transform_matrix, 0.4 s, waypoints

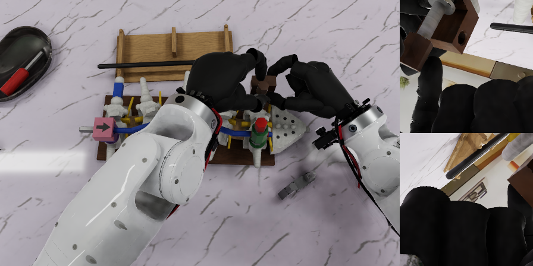R 472 -117 88, 3 99 -14, -100 3 -3, 18, tips -12 -129 205, -5 -150 197, -24 -125 103, -9 -127 94, 10 -120 89. L 447 -92 132, 3 -84 -54, 100 4 0, 26, tips -5 142 196, 0 168 189, -15 136 94, 0 135 82, 16 127 79. Camera 151 -2 700, 35 2 -93, 0 -100 -2
right matrix: 0.022 -0.999 0.032 0.472 -0.139 0.029 0.990 -0.117 -0.990 -0.026 -0.138 0.088; gripper: 0.018; thumb: -0.012 -0.129 0.205; index: -0.005 -0.150 0.197; middle: -0.024 -0.125 0.103; ring: -0.009 -0.127 0.094; little: 0.010 -0.120 0.089
left matrix: -0.018 0.999 0.032 0.447 0.537 0.037 -0.843 -0.092 -0.843 0.002 -0.538 0.132; gripper: 0.026; thumb: -0.005 0.142 0.196; index: 0.000 0.168 0.189; middle: -0.015 0.136 0.094; ring: 0.000 0.135 0.082; little: 0.016 0.127 0.079

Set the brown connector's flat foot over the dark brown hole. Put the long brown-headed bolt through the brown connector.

right matrix: 0.022 -0.999 0.034 0.472 -0.140 0.030 0.990 -0.116 -0.990 -0.027 -0.139 0.088; gripper: 0.000; thumb: -0.012 -0.129 0.206; index: -0.005 -0.150 0.198
left matrix: -0.021 0.999 0.031 0.447 0.633 0.037 -0.774 -0.092 -0.774 0.003 -0.633 0.134; gripper: 0.030; thumb: -0.004 0.143 0.196; index: 0.000 0.168 0.188
